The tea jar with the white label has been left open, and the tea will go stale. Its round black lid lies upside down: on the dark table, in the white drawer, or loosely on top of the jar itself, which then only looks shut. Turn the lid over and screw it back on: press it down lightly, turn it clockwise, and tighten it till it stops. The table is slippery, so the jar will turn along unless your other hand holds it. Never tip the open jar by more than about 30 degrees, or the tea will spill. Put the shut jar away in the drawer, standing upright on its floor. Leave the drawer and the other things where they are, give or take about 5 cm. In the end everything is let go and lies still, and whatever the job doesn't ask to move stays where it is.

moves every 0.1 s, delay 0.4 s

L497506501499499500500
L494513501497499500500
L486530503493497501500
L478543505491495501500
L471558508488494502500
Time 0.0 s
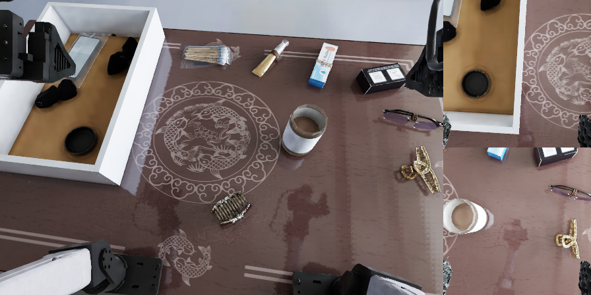C566 R569566303505590544599499490094 L431565314504589545600500492094

L467565511486494502500
L465568513486495502500
L463568513487495502500
L463568512488496502500
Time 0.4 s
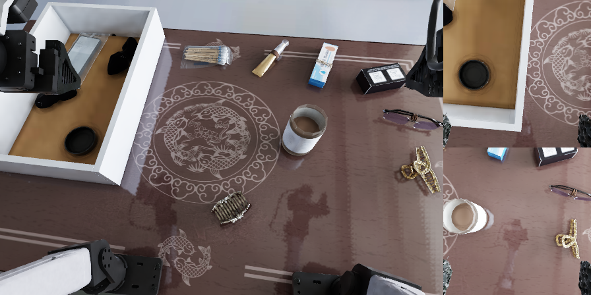C566 R569566303505590544599499490094 L428576313503593537600498496094

L463568511488497502500
L464568511488498501500
L464567510488498501500
L469558508491499501500
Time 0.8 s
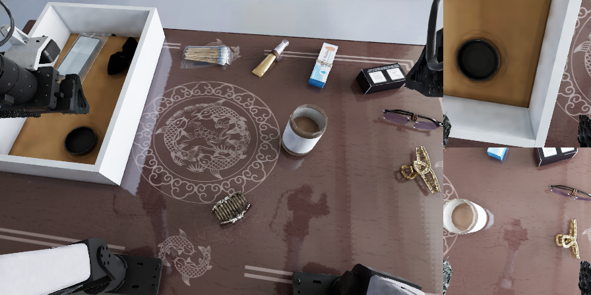C566 R569566303505590544599499490094 L418598315501598519600498504094

L473550505493499501500
L482533502496500501500
L488521500497501501500
L494511497
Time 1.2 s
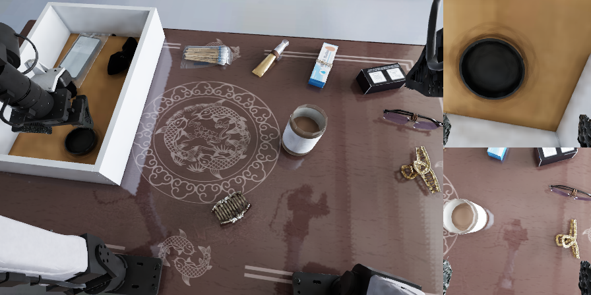C566 R569566303505590544599499490094 L408620319501600505600498510094

L496507495497501500500
L498507493496501499500
L498507492496501499500
L499507492496501499500
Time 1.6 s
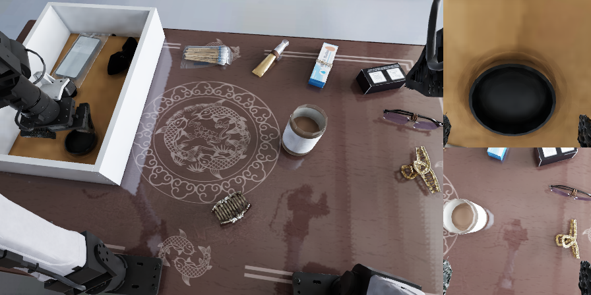C566 R569566303505590544599499490094 L403630321500600503599500511094

L499506492496501499500
L499505492496501499500
L500504493497500499500
L501502494
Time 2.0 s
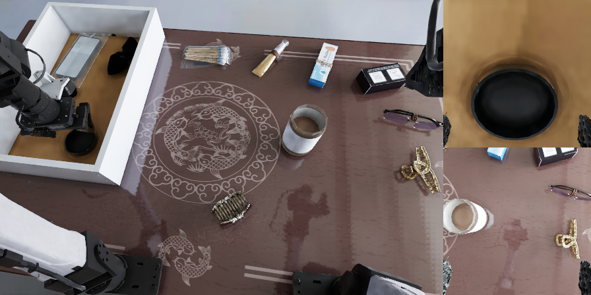C566 R569566303505590544599499490094 L402630322500600503599500510094

L502501495
L502500496
L502500497
L502499497
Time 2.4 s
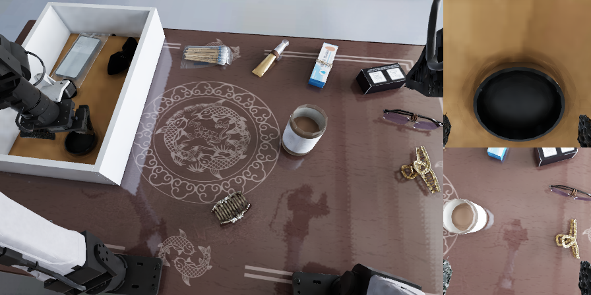C566 R569566303505590544599499490094 L401632321500600501600500510094

L501499498
hold
hold
hold
hold
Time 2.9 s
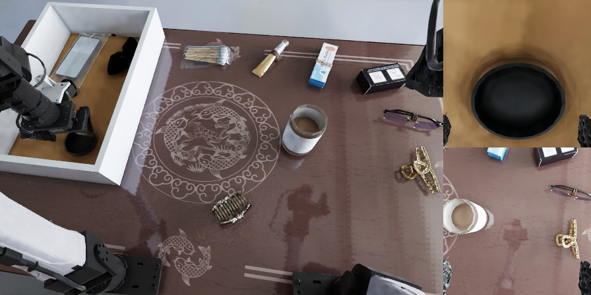C566 R569566303505590544599499490094 L402632320500600500600500510094

hold
L501506501
L501511501
L501515501
L499512505
L498511508503500501500
L497510509503500501500
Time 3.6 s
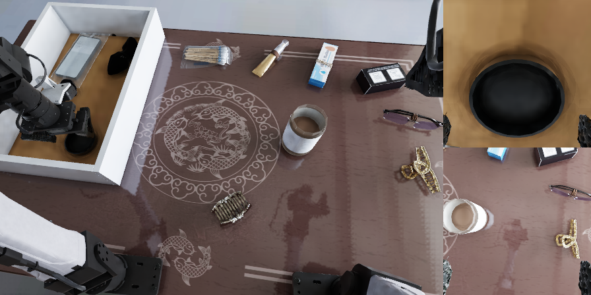C566 R569566303505590544599499490094 L402633319501600499600499510094

L498511508503500501500
L499512507503500501500
L499513507503500501500
L498510508503500501500
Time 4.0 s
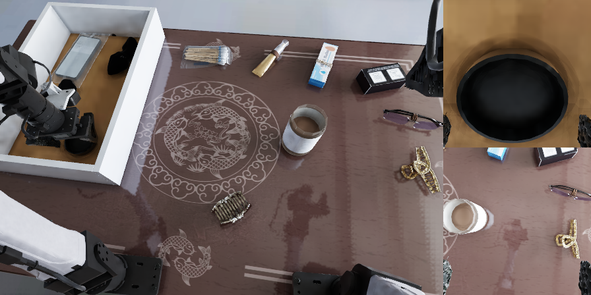C566 R569566303505590544599499490094 L403635318502600497600499510094

L498508509503500502500
L498505509503500502500
L498503508503500501500
L498503508503500501500
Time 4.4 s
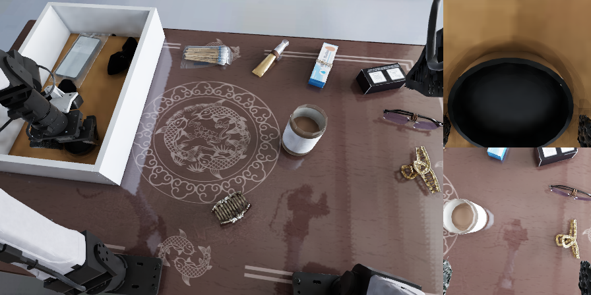C566 R569566303505590544599499490094 L403638317502600497600498510094

L499503508503500501500
L499502507
L500502505
L500501502
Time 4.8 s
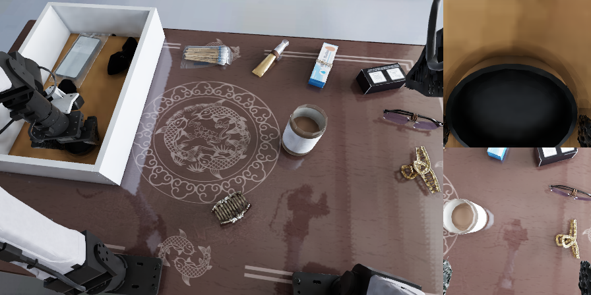C566 R569566303505590544599499490094 L403639318501600497600499510094

hold
hold
hold
hold
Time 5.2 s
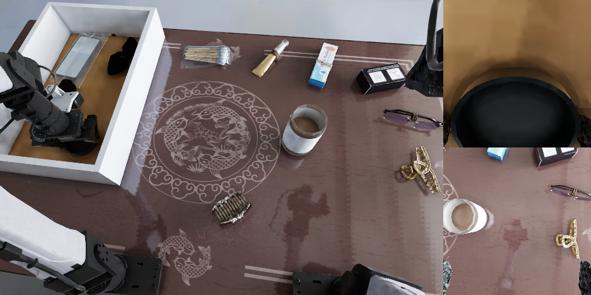C566 R569566303505590544599499490094 L402640319500600500600500510094

L501500500500500500465
L501500500500500500465
L500500499500500500481
L500500499500500500482
L500500499500500500482
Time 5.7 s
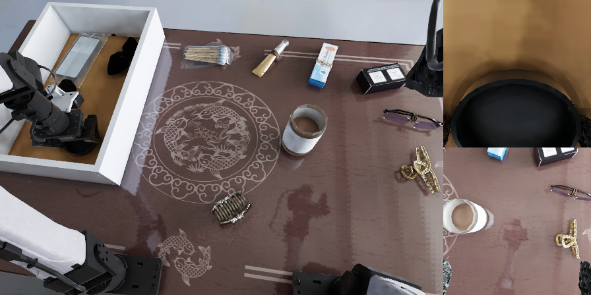C566 R569566303505590544599499490094 L402640320500600500600500510086

L501500499500500500482
L500495499
L500490499
L500473499
L501456500
R495501501504496500500 L501434500
R491502502508492499500 L500415504504500501490
R483503503516485498500 L509414501509500500490
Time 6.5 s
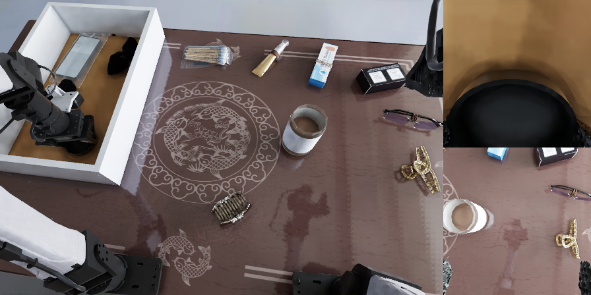C566 R569566303505590544599499490094 L402640319500600500600500510078

R476498504525479498500 L521423495513501498490
R470493508532473496500 L539442491521502494490
R468490513535470494500 L551454494529504491490
R467489517537468492500 L559466497535506488490
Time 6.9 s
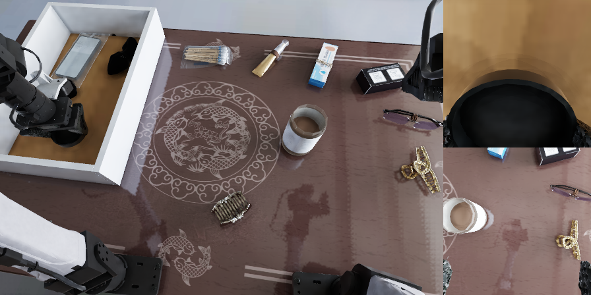C566 R569569303504589545600499492094 L401626321500600501600500510078

R467488519537467491500 L559468507541508488490
R465486518538466489500 L556467517545511488490
R464483517539466487500 L556463520547513487490
R463482515539466486500 L556459522547517486490
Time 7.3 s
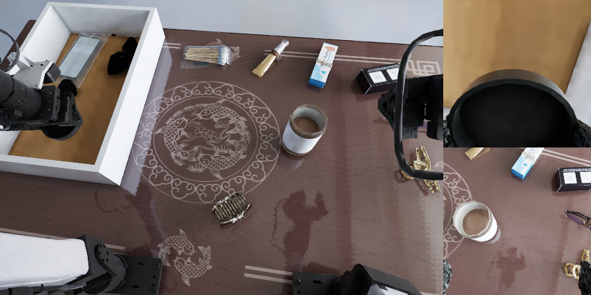C566 R562573301496577564599495512094 L411611316503598518600496507078

R463481513540466485500 L558456522546519486490
R463480511539466484500 L561454520544523485490
R462481509539466483500 L563451517543526485490
R461480507540465482500 L564449514540529483490
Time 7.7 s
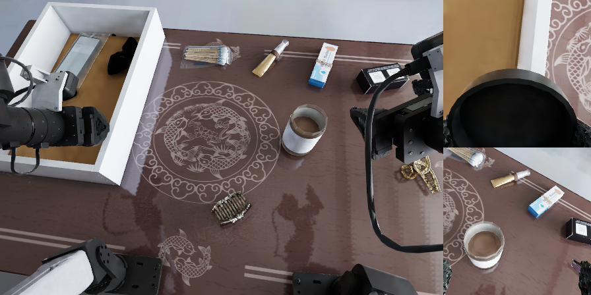C566 R554576304483560578593483534094 L427609313515588545599485496078

R461481504540465482500 L565446511538532483490
R461482502539465483500 L566445508535535482490
R460483501539465483500 L567444504533537482490
R460488500538465483500 L567446501529539482490
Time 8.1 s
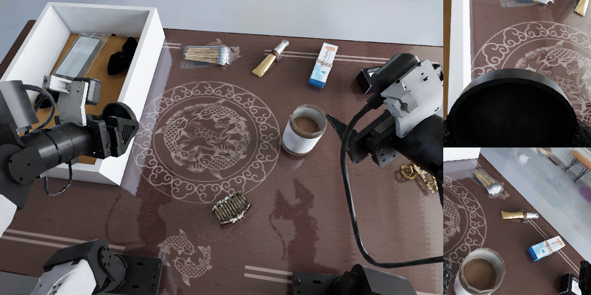C566 R544578307462537585574456552094 L446605314540563567592476468078

R461491497538466484500 L566448498526540482490
R462490495539466485500 L564450495524541483490
R463491493539466486500 L562449492524542484490
R464491492540467487500 L560443492528542484490
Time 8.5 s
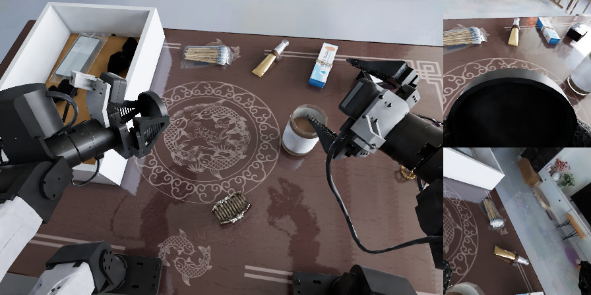C566 R535577310441519578548431553094 L466597316569538562572473436078

R465493491540467487500 L558439493530542484490
R469493490538470489500 L550444492529539485490
R473491490537473491500 L543450491527536486490
R480486492531479493500 L529457491524527488490
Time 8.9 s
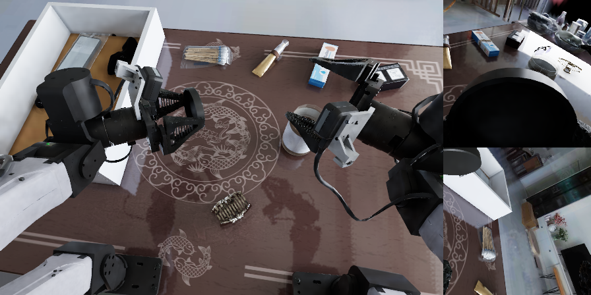C566 R525579312421508560523412542094 L486595314592521533538469413078

R485486492525484495500 L520465491520521491490
R491488493517489497500 L509471492516513493490
R495492494510493498500 L504474495513509495490
R496495496506495499500 L502479497510506496490
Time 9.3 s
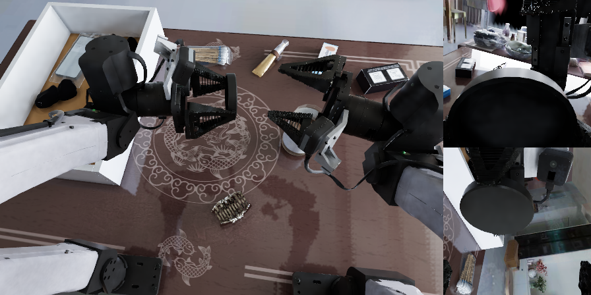C566 R516581312408502538506402519094 L502586314600506501502482402078

R497495497504496499500 L502481498508505497490
R497496498503497500500 L502482499507504497490
R498497499 L502483500507503497490
L502486500506503498490
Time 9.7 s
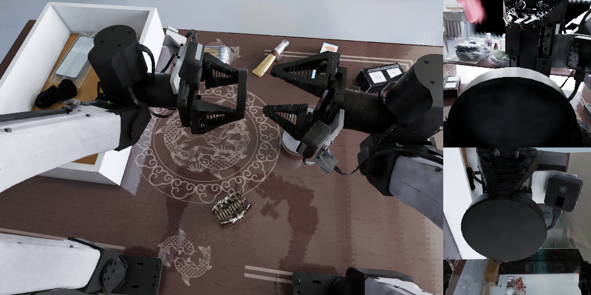C566 R514579311405500530501400504094 L506583312599502490490491401078

L501492499504502499490
L500497499
hold
hold
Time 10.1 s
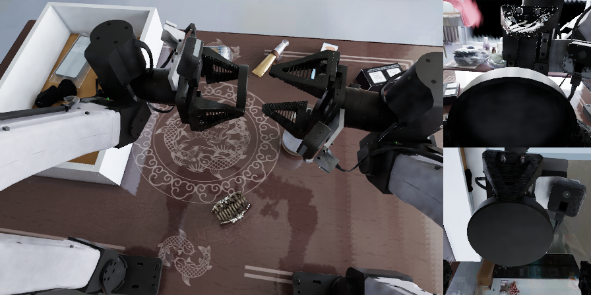C566 R513578310404499528501400500094 L506580312599500488488495401078

hold
hold
hold
R494497502500498500500
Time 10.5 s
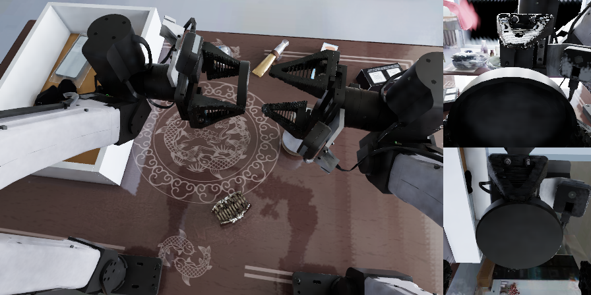C566 R513578310404499527501400500094 L506578312599500486486497401078

R488493503500496500500
R489494503500496500500
R490498503499497500500
R490504502497497499500
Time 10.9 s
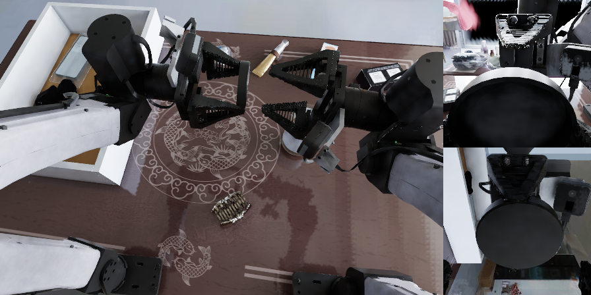C566 R513578310404499527501400501094 L506578312599500486486498401078

R492504502496498499500
R492504502497498499500
R493505502498498500500
R492506502
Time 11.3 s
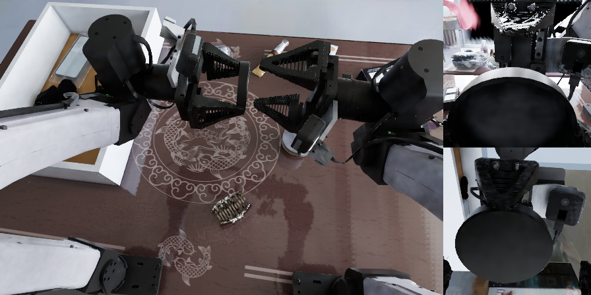C566 R510575311403499522501400498094 L506578312599500486486498401078

R492505502499498500500
R492502502500498500500
R494500503
R496500502
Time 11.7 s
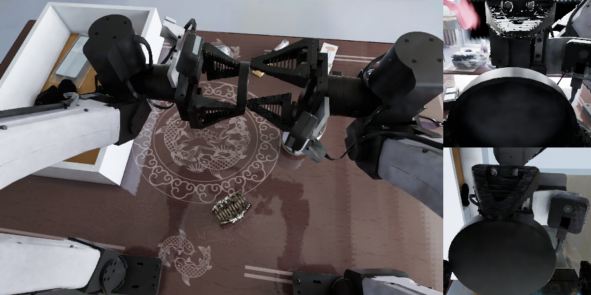C566 R506575311402499518501400501094 L506578312599500486486497401078

R499500502
R500500502
R501500503
R501500503
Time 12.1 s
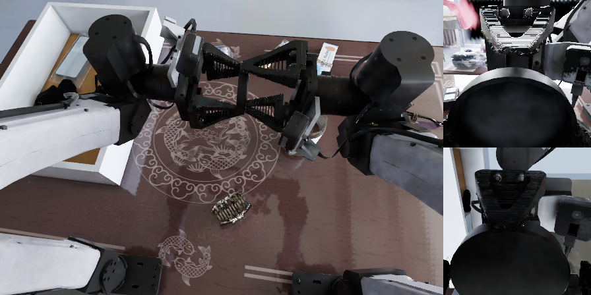C566 R503576311401500515501400502094 L506578312599500486486497401078

R501500502
R501500502
R501500502
R501500502
R501500502
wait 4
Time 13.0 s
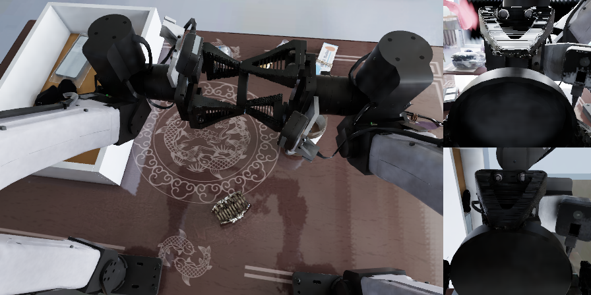C566 R503576311401500515501400502094 L506578312599500486486498401078

R500500500500500500464
R500500500500500500464
R500500500501500500481
R500499500501500500482
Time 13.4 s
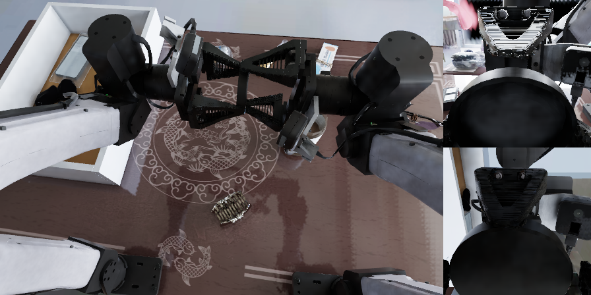C566 R503576312401500515501400502094 L506578311599500486486498401078

R500499500501500500482
R500499500
R500499500 L500501501499500500518
L500501501499500500518
L500501501499500500514
hold
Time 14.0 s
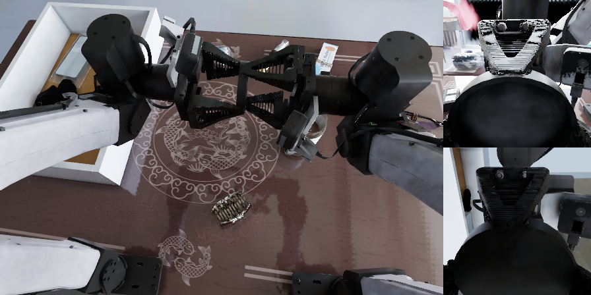C566 R503577312401500515501400503077 L506578311599500486486498401078

hold
hold
L496501501500499500500
L491501502500497500500
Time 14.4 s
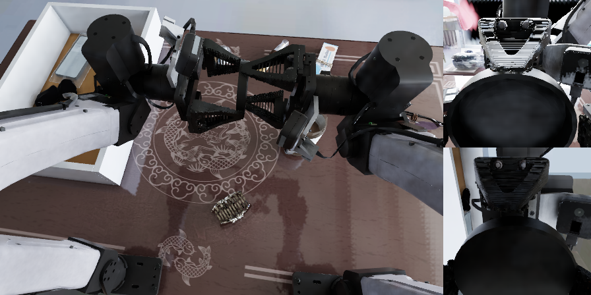C566 R503576312401499515501400502077 L506578311599500486486498401094

R502502500498501499490 L482507503501494500500
R503502500497503499490 L473512505502491501500
R509505502492510498490 L471526505503488502500
R514506502489516498490 L475537503505488503500
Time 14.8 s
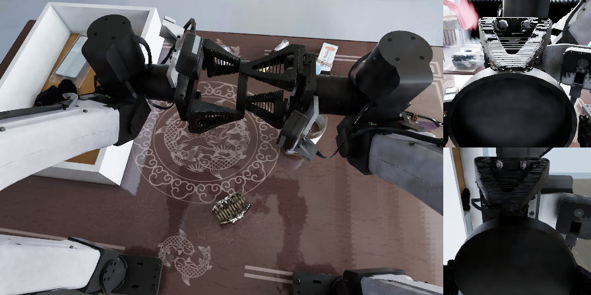C566 R503576312401499515501400502077 L506578311599500486486497401094

R523512502484525495490 L489551502504489504500
R529522503478530494490 L500557505505490505500
R534531505473533490490 L518556509505491506500
R536537507470534488490 L531550511506492506500
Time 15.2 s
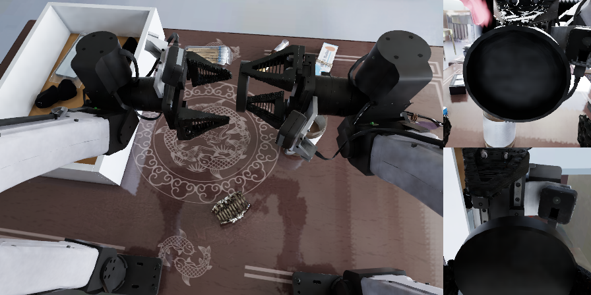C566 R504576313402501520500400503077 L498586312600501495495493400094

R538542506468533484490 L544540511508493505500
R539540505468531481490 L548536514509492504500
R539534503469527477490 L549532517510490503500
R539533500468524475490 L550527522511489501500
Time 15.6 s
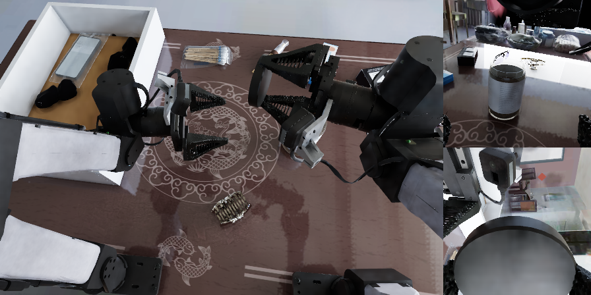C566 R512576314412510546497401516077 L499604312600508504505488401094

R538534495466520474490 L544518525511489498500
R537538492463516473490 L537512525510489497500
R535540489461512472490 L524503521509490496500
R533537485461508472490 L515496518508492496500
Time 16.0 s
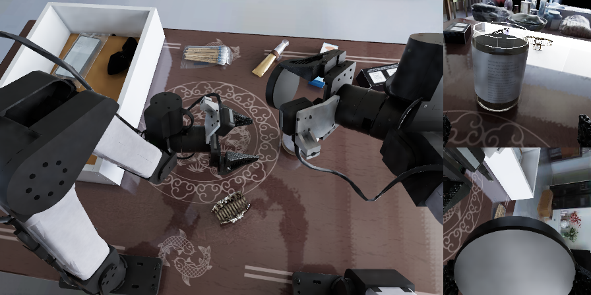C566 R522583318433539564489410543077 L514621310599516506507488401094

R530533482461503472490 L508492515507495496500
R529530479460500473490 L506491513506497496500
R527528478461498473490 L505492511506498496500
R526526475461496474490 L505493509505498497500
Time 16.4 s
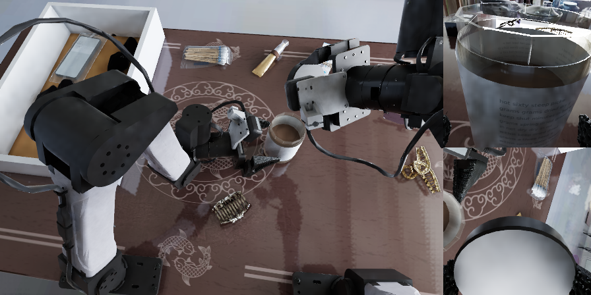C566 R534589321459571557479432570077 L525629313598517513514492401094

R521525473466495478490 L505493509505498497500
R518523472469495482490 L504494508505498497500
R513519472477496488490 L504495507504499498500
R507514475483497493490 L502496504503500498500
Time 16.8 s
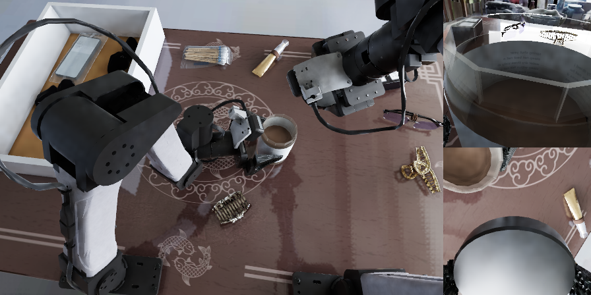C566 R542595324483593531468465588077 L526628314598516515516494402094

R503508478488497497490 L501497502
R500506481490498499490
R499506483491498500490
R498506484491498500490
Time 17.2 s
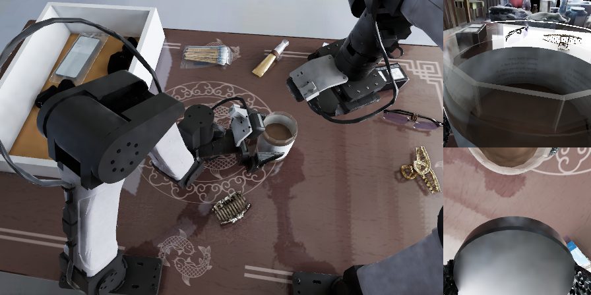C566 R547601322498600509462491592077 L527627316598514517518497402094

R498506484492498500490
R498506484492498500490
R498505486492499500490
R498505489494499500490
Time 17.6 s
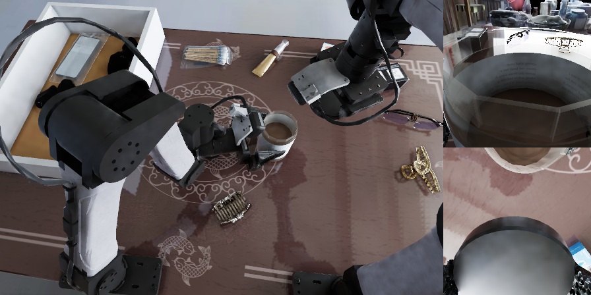C566 R548601321500600507461493592077 L527626316598512517518498402094

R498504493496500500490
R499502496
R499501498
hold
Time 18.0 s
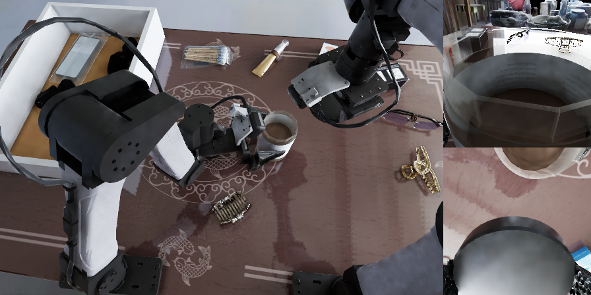C566 R547602318500600503460498592077 L527626316598512517518498402094

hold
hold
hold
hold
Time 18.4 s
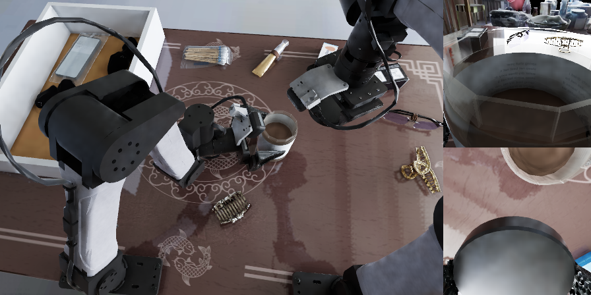C566 R547602317500600500459500591077 L527626316598512517518498402094

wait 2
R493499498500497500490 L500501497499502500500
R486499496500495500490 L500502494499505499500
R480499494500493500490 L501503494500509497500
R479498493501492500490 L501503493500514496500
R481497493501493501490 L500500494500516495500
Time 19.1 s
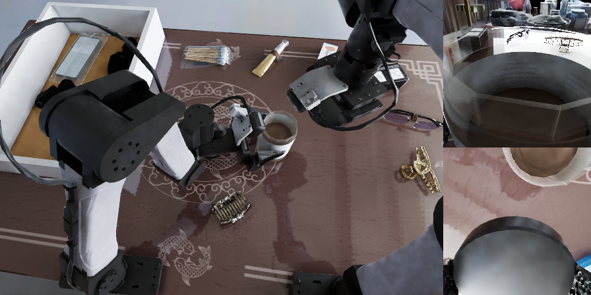C566 R547603317500600500459500591077 L527626316598512517518498402094

R483495494502494501490 L498497495500516494500
R487493496503495501490 L498496493500514495500
R489492497503496501490 L498498491500512496500
R491491498504496501490 L497498492500511496500
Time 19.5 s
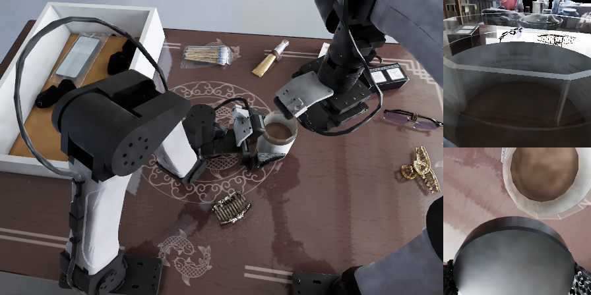C566 R540604315501600498452502588077 L528629316599511511511497401094

R491491498504497501490 L497498493500510497500
R491491498504497501490 L497499495499509497500
R492490498504497501490 L497499495499508498500
R495490499504498501490 L497500495499510497500
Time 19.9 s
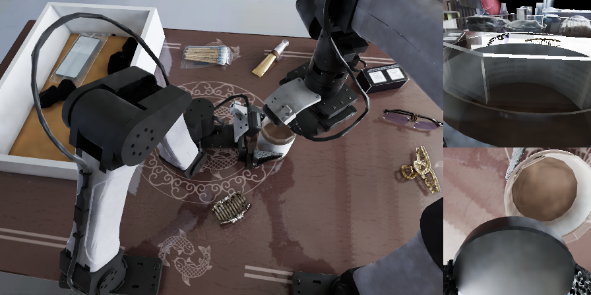C566 R536605313501600496447504585077 L528628315600507500500498400094

R498490500504499501490 L496501495498511497500
R500490501504500501490 L496501495498511497500
R500490501504500501490 L495501493498510498500
R500491501504500501490 L495500493499508498500
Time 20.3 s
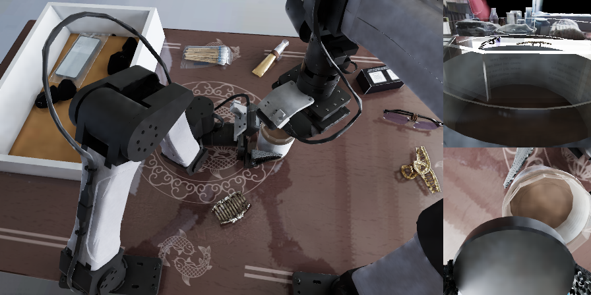C566 R533605312501600496444504583077 L528628315600504493493498400094

R500494501 L495500494499506499500
R500498501 L496501496499504500500
L496501497498503500500
L496501498
